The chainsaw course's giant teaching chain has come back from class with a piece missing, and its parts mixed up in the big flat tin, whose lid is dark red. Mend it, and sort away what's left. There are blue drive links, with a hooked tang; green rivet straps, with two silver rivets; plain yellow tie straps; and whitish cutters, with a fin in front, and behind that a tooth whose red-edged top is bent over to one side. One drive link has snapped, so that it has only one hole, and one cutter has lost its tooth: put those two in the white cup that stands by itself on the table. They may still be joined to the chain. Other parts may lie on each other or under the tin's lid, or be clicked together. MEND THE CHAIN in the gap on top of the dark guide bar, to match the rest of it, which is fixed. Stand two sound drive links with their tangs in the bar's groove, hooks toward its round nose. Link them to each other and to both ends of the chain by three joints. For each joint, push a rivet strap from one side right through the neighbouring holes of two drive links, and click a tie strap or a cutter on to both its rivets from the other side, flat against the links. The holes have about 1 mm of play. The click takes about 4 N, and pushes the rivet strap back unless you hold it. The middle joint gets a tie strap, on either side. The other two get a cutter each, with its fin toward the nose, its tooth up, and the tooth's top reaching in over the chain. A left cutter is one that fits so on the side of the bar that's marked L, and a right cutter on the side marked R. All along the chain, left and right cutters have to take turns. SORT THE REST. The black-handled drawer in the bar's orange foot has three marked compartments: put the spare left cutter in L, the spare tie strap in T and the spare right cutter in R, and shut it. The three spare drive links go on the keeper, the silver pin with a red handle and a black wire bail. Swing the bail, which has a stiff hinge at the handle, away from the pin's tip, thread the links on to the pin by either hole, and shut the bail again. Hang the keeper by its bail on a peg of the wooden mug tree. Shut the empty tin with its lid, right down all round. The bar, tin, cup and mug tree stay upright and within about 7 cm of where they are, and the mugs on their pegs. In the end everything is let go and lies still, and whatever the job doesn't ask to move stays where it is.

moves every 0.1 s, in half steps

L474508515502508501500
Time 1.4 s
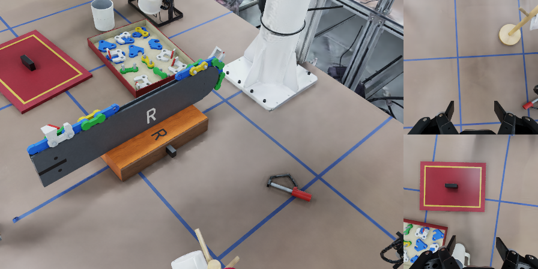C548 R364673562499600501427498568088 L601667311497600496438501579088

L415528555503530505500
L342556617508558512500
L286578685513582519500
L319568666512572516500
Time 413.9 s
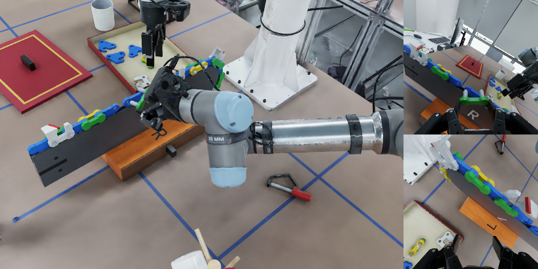C548 R471683478503596473476475406076 L468671425436551558541458581064

R487538524521532500500 L479520487476524516490
R491530519517526499500 L484516488481520513490
R490532521518528500500 L484516488480520514490
R490534521518528500500 L482518487480522514490
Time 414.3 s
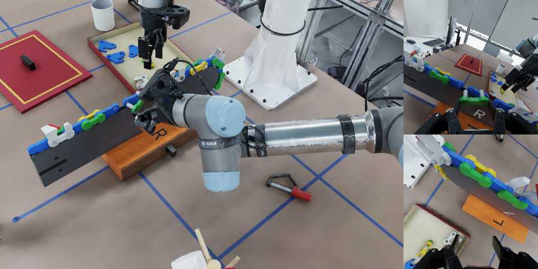C548 R469687480500598481465482408076 L466673424439552559551468580064

R487538524520532501500 L481520486477524517490
R490530518517526502500 L484516488481520513490
R489532519519528503500 L482516487480520514490
R489534522519528503500 L482518487478522516490
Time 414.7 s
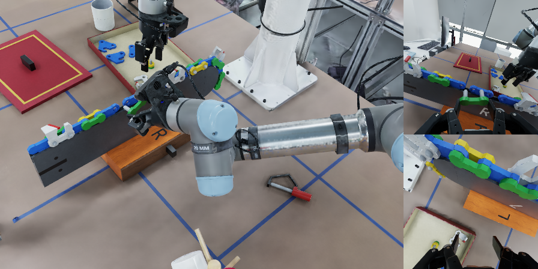C548 R468691483497599488454488412076 L464676423441554560559478577064

R487536524520532504500 L479520487477524517490
R490530521516526503500 L484516488483520514490
R490532521516528506500 L484516488481522515490
R490532521516530506500 L482518487480522514490
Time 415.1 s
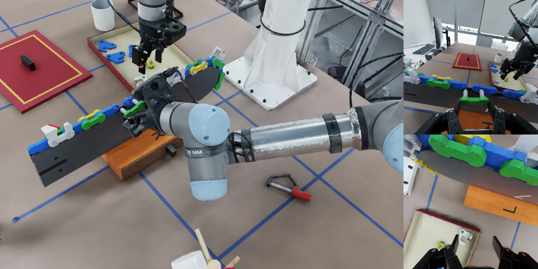C548 R466695485495600496444494418076 L462678422443555561567488573064

R487536524518532507500 L481520486477524517490
R490530518516526506500 L484516488481520513490
R489530519516526506500 L487510491486514509490
R489530519516526506500 L492504493492508506490
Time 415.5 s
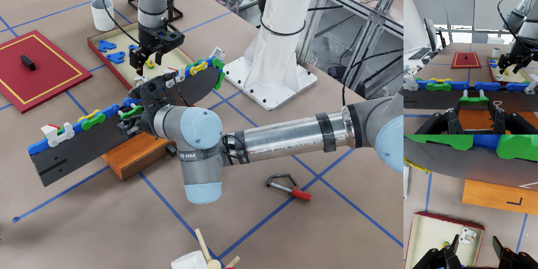C548 R465698487492600503434497425076 L460680421446557561574498568064

R490530521515528507500 L495502496496504505490
R490530521515526507500 L497500497
R491528519515526507500
R490528518512524508500
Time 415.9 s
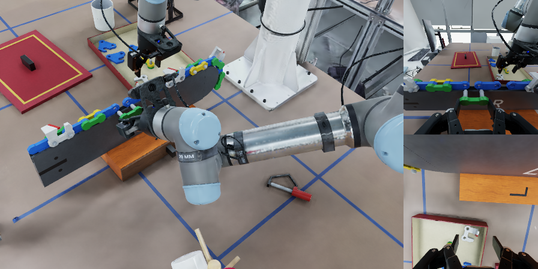C548 R463702490490599510426499432076 L460681420446557562575499566064

R491526516512522508500
R493524515510520506500
R494522513510518506500
R495518512510516506500
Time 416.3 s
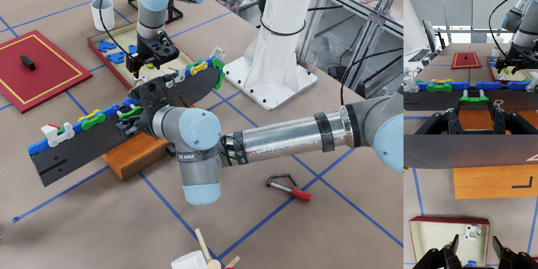C548 R462705491488598515421500439076 L460680420445557561575500567064

R496516510509514505500
R496514510507512504500
R496514510506512505500
R496512510505510504500
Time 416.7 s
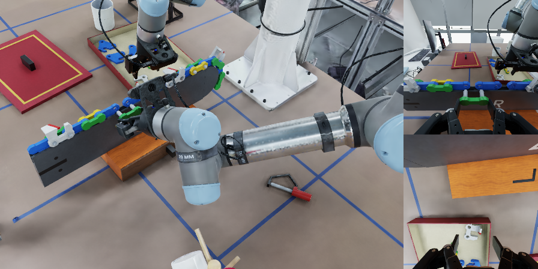C548 R462706492487597519418500443076 L460680420445557561575500567064

R498512509505510504500
R496510507505508504500
R498510506506508502500
R498510506506508502500
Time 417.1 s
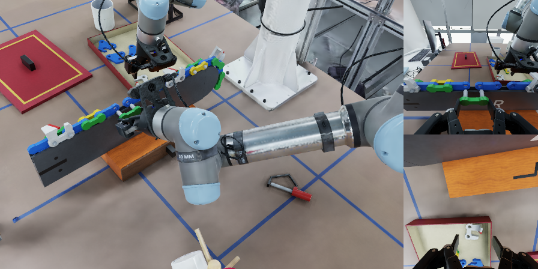C548 R461707493487597521416500446076 L460680420445557561575500567064

R498508506506508502500
R498508506504508501500
R498508506503506503500
R498508506503506503500
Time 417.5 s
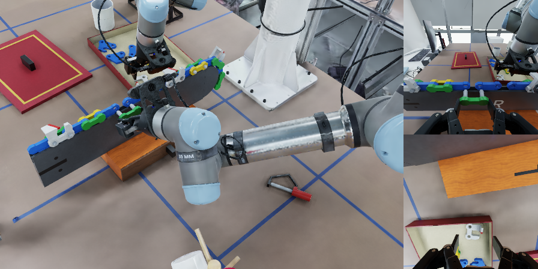C548 R461708494487596523414500449076 L460680420445557561575500567064

R498508506503506503500
R498508506503506503500
R498508506503506503500
R498508506503506503500
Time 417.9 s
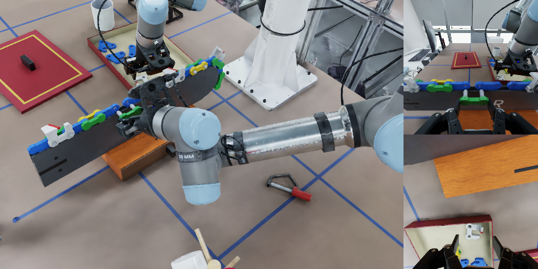C548 R461709494486596525413500451076 L460680420445557561575500567064

R499506504504506501500
R499506504504504501500
R500504503
hold
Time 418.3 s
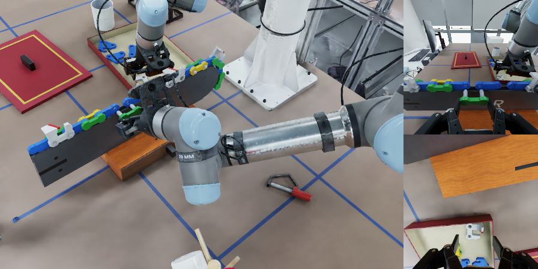C548 R460710495486595526412500453076 L460680420445557561575500567064

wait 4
L499498502
L495496503
L493494505
L491494508
L491494508
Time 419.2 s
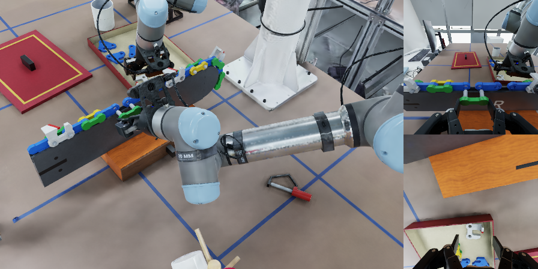C548 R460710495486595527412500453076 L459680420445557561575500567064

L492496509
L492496509
L492498509
L492498509
